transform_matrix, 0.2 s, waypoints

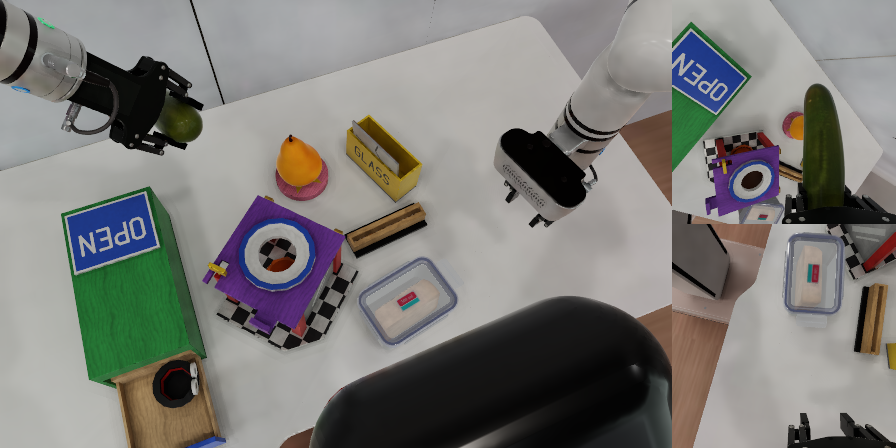R 298 -299 135, 0 0 -100, 97 26 0, 41. L 462 92 314, 7 -50 -86, 60 -67 44, 40. Camera 99 56 767, 38 -15 -91, -36 -93 0
right matrix: -0.258 0.966 0.000 0.298 0.966 0.258 0.000 -0.299 0.000 0.000 -1.000 0.135; gripper: 0.041
left matrix: 0.797 0.600 0.068 0.462 0.548 -0.671 -0.501 0.092 -0.255 0.436 -0.863 0.314; gripper: 0.040

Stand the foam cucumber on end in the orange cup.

right gripper: 0.042
left matrix: 0.662 0.748 0.049 0.445 0.613 -0.503 -0.609 0.087 -0.431 0.433 -0.791 0.312; gripper: 0.021
